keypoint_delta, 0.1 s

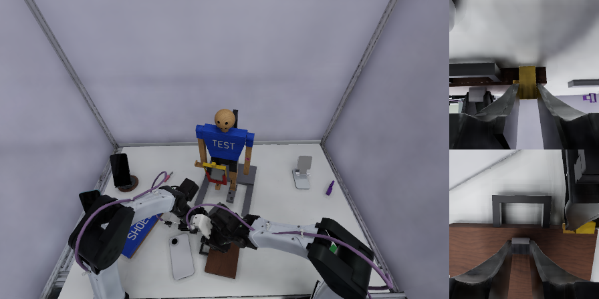R -41 793 279, -58 80 12, 20 0 98, 20. L -65 803 347, 42 91 -8, 19 0 98, 18. Camera 836, 0 72 69, 100 0 0

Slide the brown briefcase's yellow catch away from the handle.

R499500501499499506497498494 L503499515496500484502500518
